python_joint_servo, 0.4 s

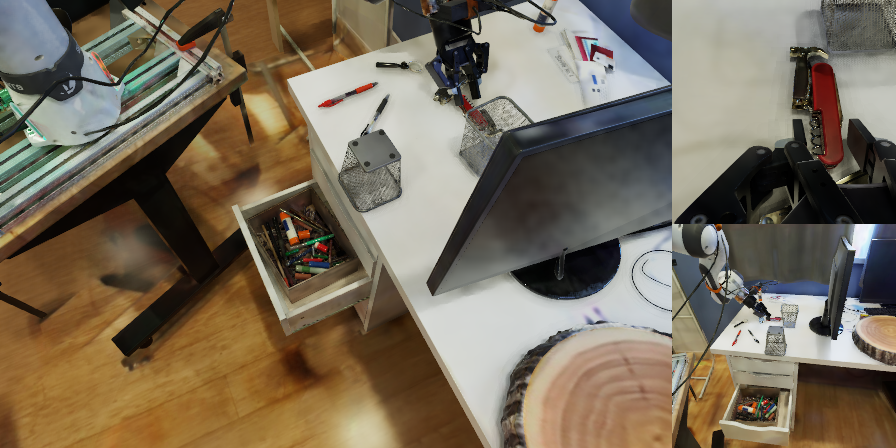R joints 53 66 15 -74 -76 115 -47, 462 561 24, 69 -29 -67, -38 -93 1, 37. Camera 680 -92 681, -30 35 -89, 75 67 1
arm.servo_j([0.923, 1.157, 0.256, -1.296, -1.328, 2.013, -0.826])
arm.gripper.move(0.037)

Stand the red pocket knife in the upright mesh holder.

arm.servo_j([0.922, 1.156, 0.256, -1.299, -1.329, 2.015, -0.823])
arm.gripper.move(0.000)
